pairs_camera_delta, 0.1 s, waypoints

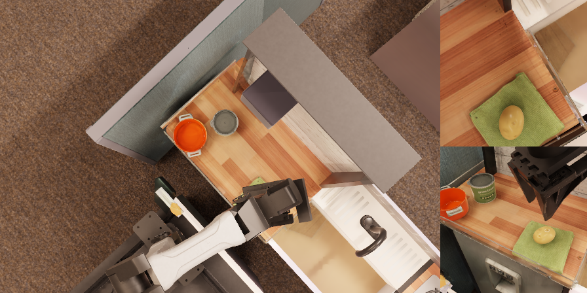R 86 139 1326, 31 -1 95, 20 98 -6, 48. Camera 1449, 0 -5 -100

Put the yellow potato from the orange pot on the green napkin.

position x=-4 y=+0 z=-11 rotation rx=+0.1 ry=+0.5 rz=+0.2 grip=+1
